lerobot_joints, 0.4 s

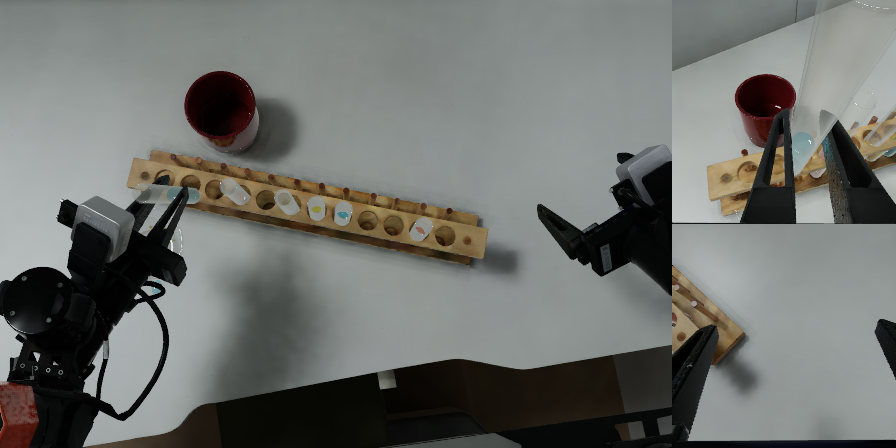R joints 6 84 -23 -25 14 -13, 313 -251 169, 70 33 -63, 42 -91 -1, 94. L joints -17 104 -15 -81 -18 2, 354 163 194, 79 -58 -21, -58 -81 5, 17. Camera 178 23 935, 17 -2 -99, -12 -99 0
{"right_j1.pos": 6.2, "right_j2.pos": 83.5, "right_j3.pos": -23.2, "right_j4.pos": -24.6, "right_j5.pos": 14.2, "right_j6.pos": -12.9, "right_grip.pos": 99, "left_j1.pos": -16.7, "left_j2.pos": 104.5, "left_j3.pos": -14.8, "left_j4.pos": -81.3, "left_j5.pos": -18.4, "left_j6.pos": 2.2, "left_grip.pos": 18}

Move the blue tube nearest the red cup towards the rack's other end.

{"right_j1.pos": 6.2, "right_j2.pos": 83.5, "right_j3.pos": -23.2, "right_j4.pos": -24.6, "right_j5.pos": 14.2, "right_j6.pos": -12.9, "right_grip.pos": 100, "left_j1.pos": -42.8, "left_j2.pos": 105.4, "left_j3.pos": -12.7, "left_j4.pos": -84.0, "left_j5.pos": 15.1, "left_j6.pos": -4.6, "left_grip.pos": 3}
